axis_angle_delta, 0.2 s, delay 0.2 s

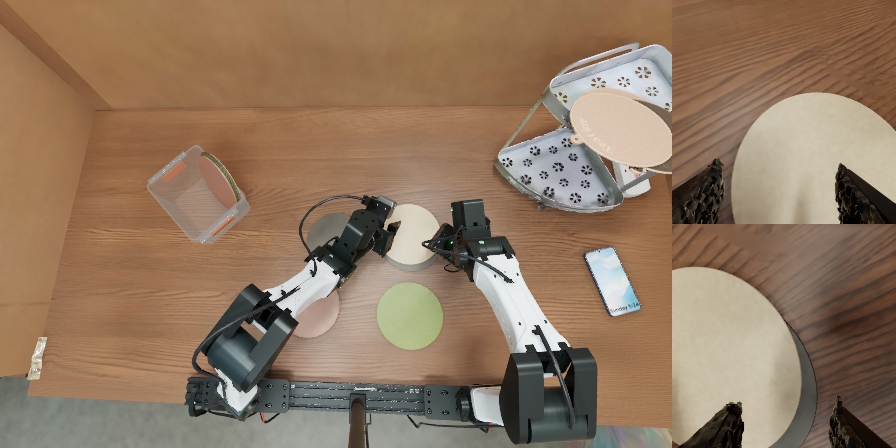R 348 -206 65, 28 9 -96, -52 -83 -23, 42. L 407 -73 66, 58 -55 -60, -53 -82 23, 54. Camera 152 -10 945, 27 7 -96, 3 -100 -6

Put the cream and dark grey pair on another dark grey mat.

right position: 1.8 0.5 -0.2; rotation: 0.13 0.19 0.97 17.0; gripper: 4.1
left position: -0.7 -0.4 0.8; rotation: -0.02 0.85 0.53 18.7; gripper: 5.3
